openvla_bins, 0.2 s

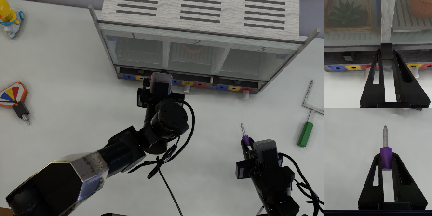R 214 89 800, -18 -66 73, 98 -20 6, 14. L 4 -75 782, 11 -79 60, 99 13 -1, 14. Camera 855, 0 -26 -97

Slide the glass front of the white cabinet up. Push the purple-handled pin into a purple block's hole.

130 107 92 128 132 145 0 128 119 93 128 128 128 0
